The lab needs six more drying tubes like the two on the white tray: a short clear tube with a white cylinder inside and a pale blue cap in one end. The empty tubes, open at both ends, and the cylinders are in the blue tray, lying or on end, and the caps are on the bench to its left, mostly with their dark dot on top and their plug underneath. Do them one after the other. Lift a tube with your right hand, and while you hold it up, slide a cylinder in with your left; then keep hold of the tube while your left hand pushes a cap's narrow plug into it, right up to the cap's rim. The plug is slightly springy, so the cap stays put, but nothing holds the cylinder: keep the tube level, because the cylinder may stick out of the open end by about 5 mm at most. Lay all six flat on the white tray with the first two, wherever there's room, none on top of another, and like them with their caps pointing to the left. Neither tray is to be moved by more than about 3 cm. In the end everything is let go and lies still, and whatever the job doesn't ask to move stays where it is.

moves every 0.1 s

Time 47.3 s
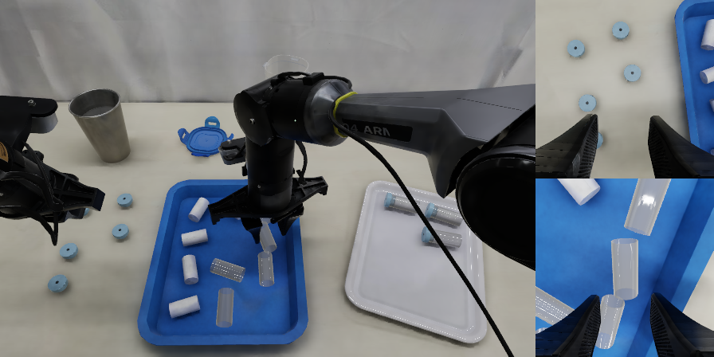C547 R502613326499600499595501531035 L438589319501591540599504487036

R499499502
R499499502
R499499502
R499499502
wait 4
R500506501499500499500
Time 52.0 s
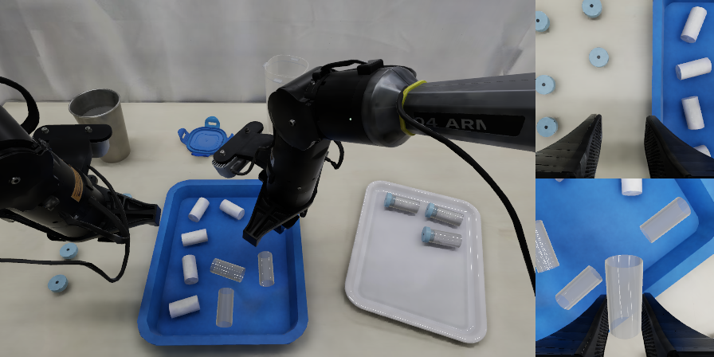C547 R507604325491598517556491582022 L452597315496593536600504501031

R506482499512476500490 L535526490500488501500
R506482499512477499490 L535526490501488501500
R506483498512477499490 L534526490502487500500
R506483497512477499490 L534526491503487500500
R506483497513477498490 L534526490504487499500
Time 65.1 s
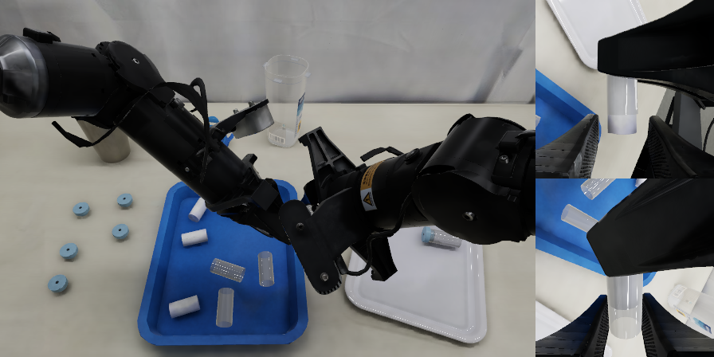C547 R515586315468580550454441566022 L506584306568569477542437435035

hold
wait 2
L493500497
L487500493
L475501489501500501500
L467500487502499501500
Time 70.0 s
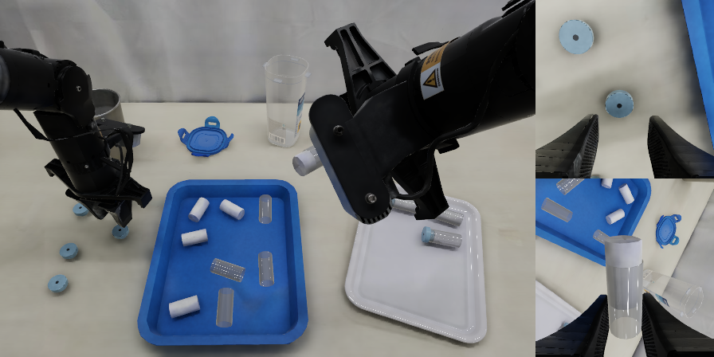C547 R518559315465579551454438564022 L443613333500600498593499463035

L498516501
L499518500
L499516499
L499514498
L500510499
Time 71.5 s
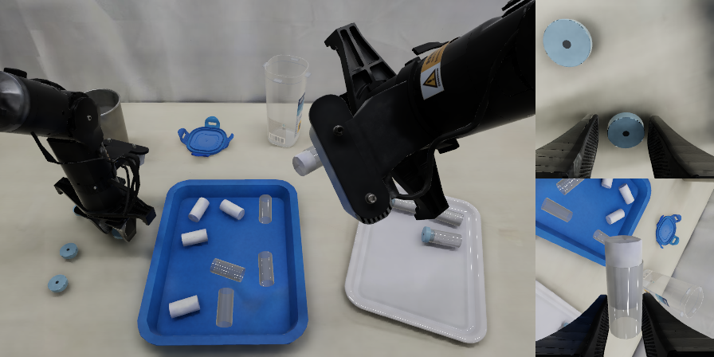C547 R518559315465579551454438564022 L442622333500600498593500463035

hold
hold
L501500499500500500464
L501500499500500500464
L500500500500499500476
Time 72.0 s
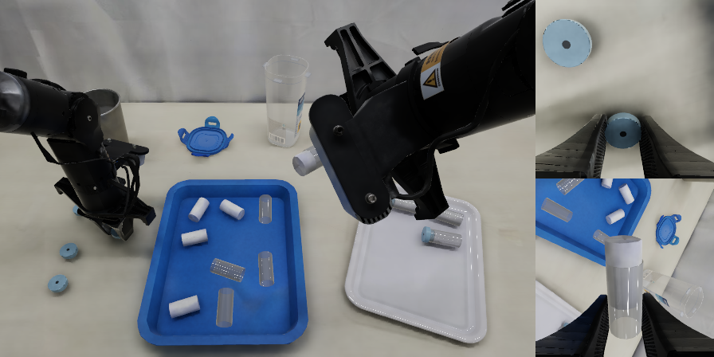C547 R518559315465579551454438564022 L442622333500600498593500463024

L500500500500499500477
L500500500500500500476
L500492500
L501484500
L507473502505500500490
L513463505510500500490
L524461507517501499490
L531464507521501498490
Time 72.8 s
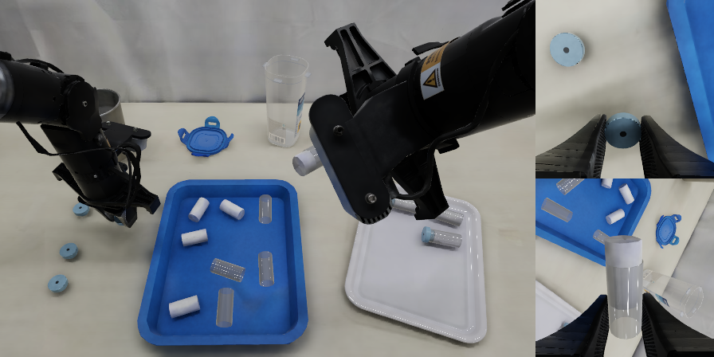C547 R518559315465579551454438564022 L447613334501600509593503463024

L537465507524502495490
L539464506525502492490
L541462503524503490490
L542461501524503489490
L542459496523504487490
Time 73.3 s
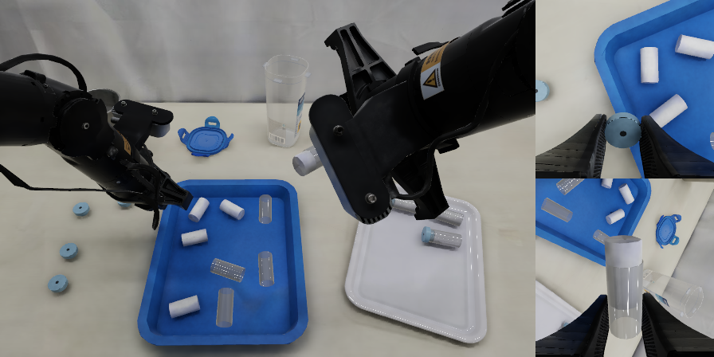C547 R518559315465579551454438564022 L461602333510593536592505461024

L542458493522505485490
L542456489520506483490
L542456485519506482490
L541455480517507480490
L540455476516507479490
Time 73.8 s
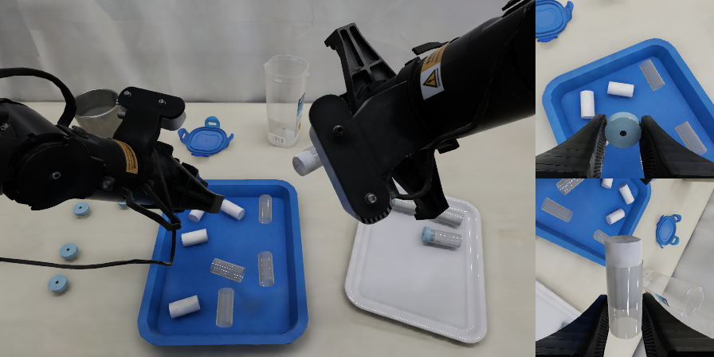C547 R518559315465579551454438564022 L479586326535574557588495453024

L538455473514509479490
L536455470513509479490
L532455467512509478490
L529455465511510477490
L526455462509511476490
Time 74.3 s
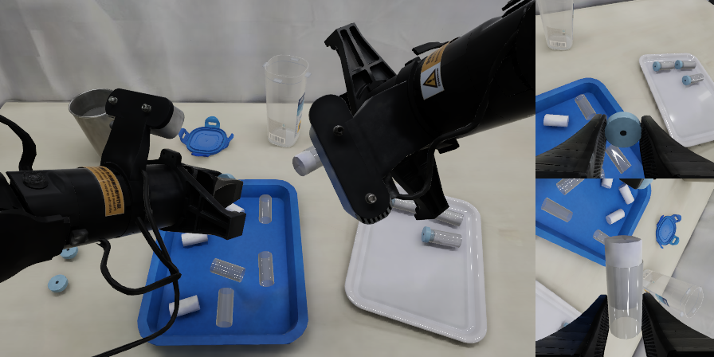C547 R518559315465579551454438564022 L492571313560551561578480441024

L524455459509512476490
L523459464507511479490
L523463471506510481490
L522474487504506486490
L520482499502503491490
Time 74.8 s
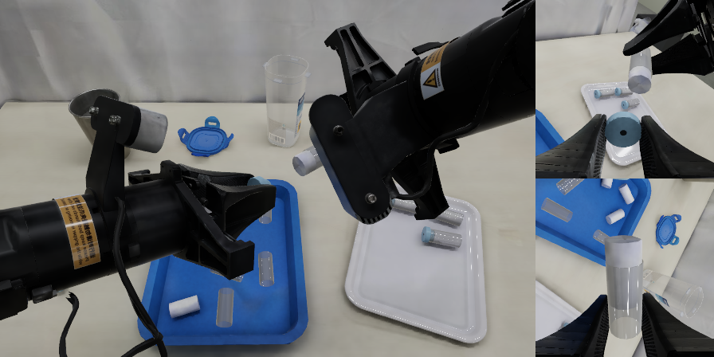C547 R518559315465579551454438564022 L500560301577532555564469430024

L517488506501501495490
L516491508501501497490
L512491506502501497490
L511491505501501497490
L511492505
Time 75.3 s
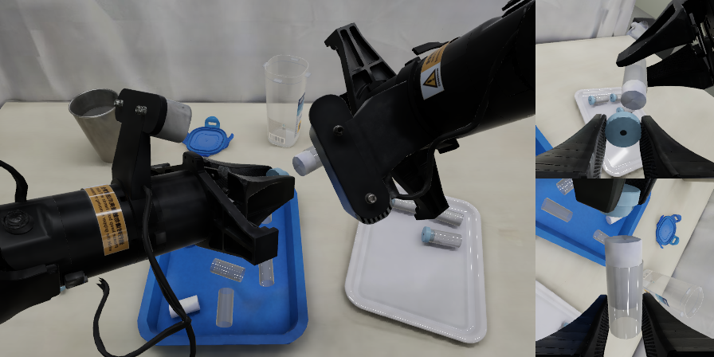C547 R518559315465579551454438564022 L504560303578530555562467429024

L512492505
L512492505
L511492505
L509492504
L506491502
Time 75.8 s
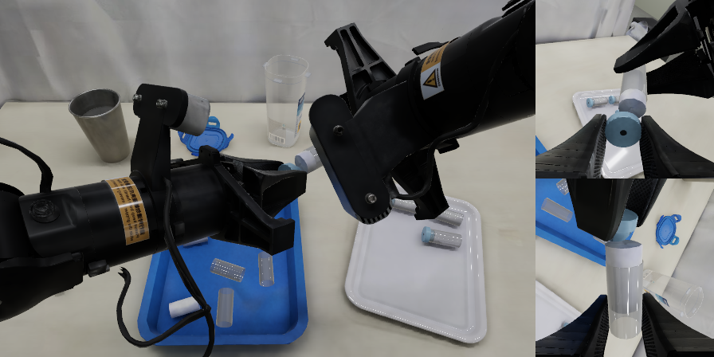C547 R518559315465579551454438564022 L507560305578530555562466429024

L505491501
L504492501
L505492501
L504492501
L504493500
L502496500
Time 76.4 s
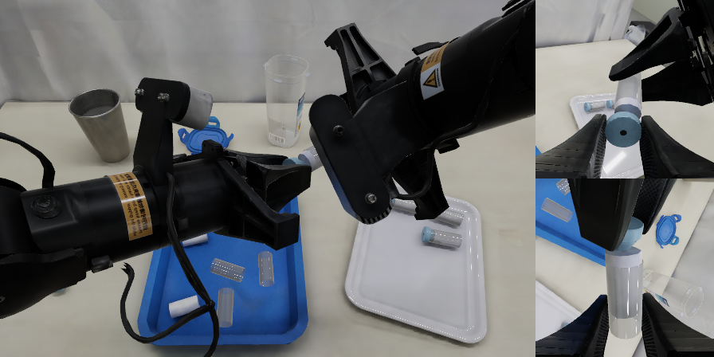C547 R518559315465579551454438564022 L508558305579528555561466429024

L501498500
hold
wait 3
L501500502500499502490
L502499504499498503490
L502501504499498503490
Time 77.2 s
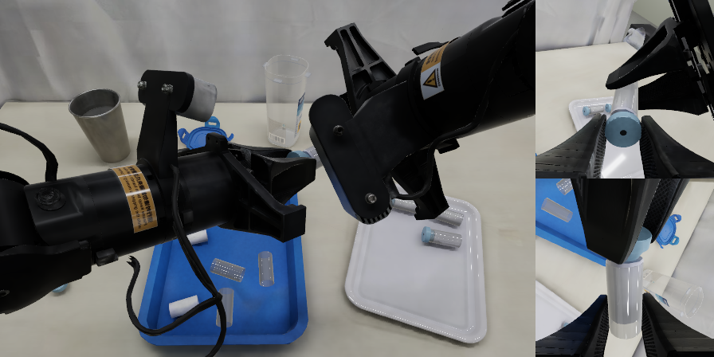C547 R518559315465579551454438564022 L509556306579528555562466429024

L502504503499499503490
L502504502500500503490
L502504502501501504490
L501501501503501505490
L501499501505502506490
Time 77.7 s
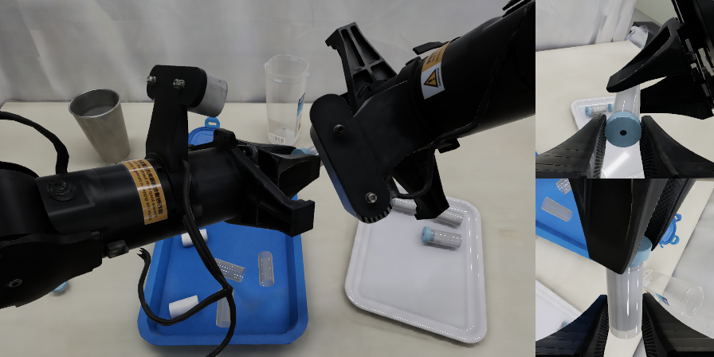C547 R518559315466579551454438564022 L510557307578529556563468429024

L501497501508503505490
L501496501510503504490
L501496501514502499490
L501496502518502494490
L502498502519501489490
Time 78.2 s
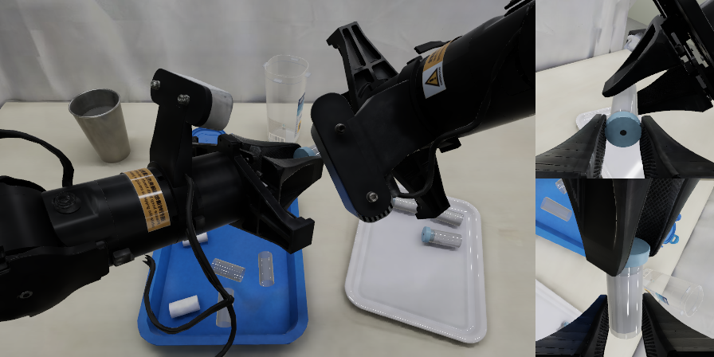C547 R519559315466578552455438564022 L511557307580520557560480423024

L503499502519501487490
L501499501514500490490
L501500501508500493490
L502501502504500496490
L502501501502500498490
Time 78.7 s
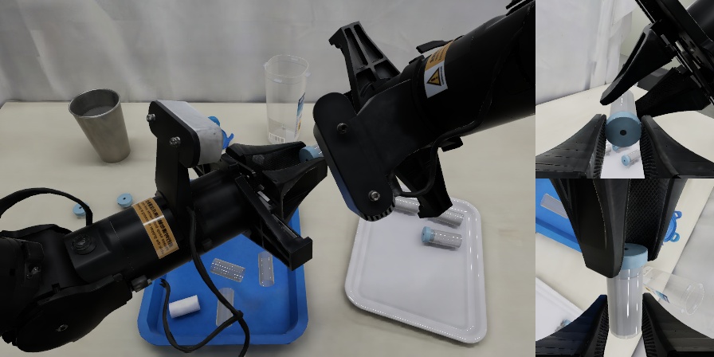C547 R519559315466579552454438564022 L512557308581503558558484420024

R498500499
R497500499
R497500499
R497500499
R497500499
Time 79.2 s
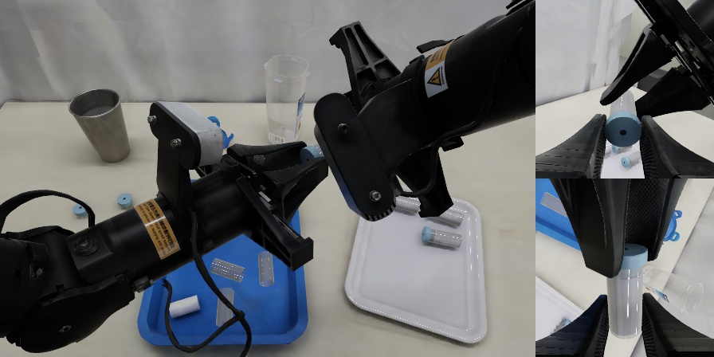C547 R520559315467579552454438564022 L512557308581502558558485420024

R498500499
R498500499
R498500499
R498500499
R498500499
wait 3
L500500500500500500517
L500500500500500500517
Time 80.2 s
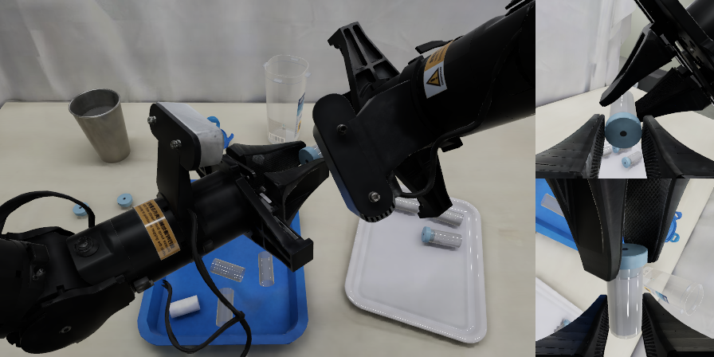C547 R518559314465579551454438564022 L512557308581502558558485420033

L500500500500500500513
R507500506
R509500507502502498490
R508500507502502498490
R506500505
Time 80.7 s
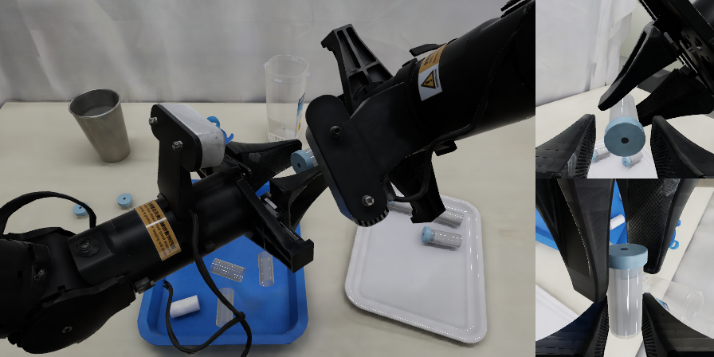C547 R517559314464579550455438564022 L512557308581502558558485420040

R504500503 L493499496
R503500502 L487498492
R506506503498503499490 L476501487499499501500
R509512505496505499490 L469502485499499502500
R516522508492509499490 L470510498496496506496
